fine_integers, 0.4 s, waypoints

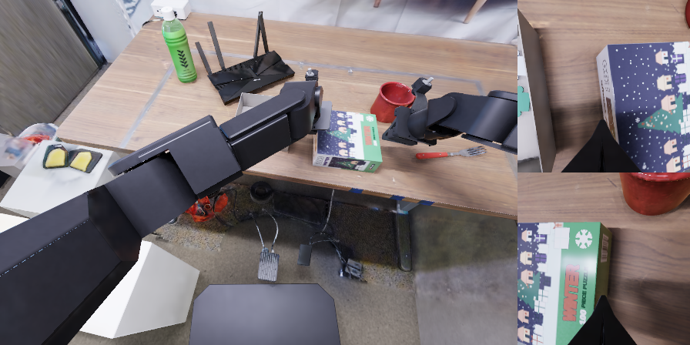R 585 -298 64, 41 22 -88, -7 -96 -27, 0. L 613 -116 57, 30 -34 -89, -27 -93 26, 0. Base. Camera 219 24 516, 50 0 -87, -1 -100 0
58507,-29751,6421,-28166,1901,-5964,0,61329,-11568,5750,27698,-3197,5011,0,0,0,0

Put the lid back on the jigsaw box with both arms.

58785,-29135,4405,-28227,1749,-5851,0,60936,-12431,3803,27742,-3079,5048,0,0,0,-2
